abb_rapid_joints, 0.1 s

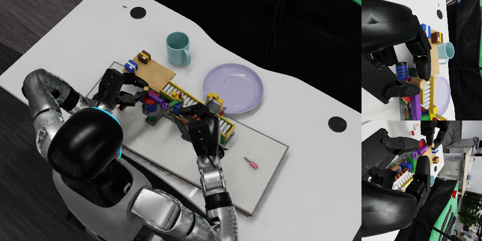R joints -18 -49 28 -28 44 22 -17, 273 -18 258, -8 99 -9, 98 9 19, 15, tips -9 73 130, -6 97 127, -48 45 62. L joints -62 67 -112 -19 -86 -34 70, 326 132 189, 56 -77 -30, -80 -60 5, 14, tips 6 -79 129, 8 -95 128, -40 -46 63. Camera -286 -384 1383, 42 27 -86, 55 -84 0
T_ROB_R: MoveAbsJ [-17.6,-48.8,27.7,-28.5,43.8,21.5,-17.5], vmax, fine, tool0;
T_ROB_R: g_MoveTo 14.7;
T_ROB_R: Set_thumb [-8.6,72.9,129.6];
T_ROB_R: Set_index [-6.3,97.1,127.2];
T_ROB_R: Set_middle [-47.7,45.3,62.5];
T_ROB_L: MoveAbsJ [-62.5,66.8,-111.8,-19.1,-86.3,-34.1,69.6], vmax, fine, tool0;
T_ROB_L: g_MoveTo 13.5;
T_ROB_L: Set_thumb [6.1,-79.0,128.6];
T_ROB_L: Set_index [8.1,-95.3,127.7];
T_ROB_L: Set_middle [-40.0,-46.1,63.0];

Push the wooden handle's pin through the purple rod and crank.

T_ROB_R: g_MoveTo 20.0;
T_ROB_R: Set_thumb [-8.5,73.1,129.6];
T_ROB_R: Set_index [-6.3,97.0,127.1];
T_ROB_L: MoveAbsJ [-62.4,66.6,-111.7,-18.8,-85.9,-34.2,70.5], vmax, fine, tool0;
T_ROB_L: g_MoveTo 28.8;
T_ROB_L: Set_thumb [5.9,-76.6,129.4];
T_ROB_L: Set_index [7.6,-97.0,128.3];
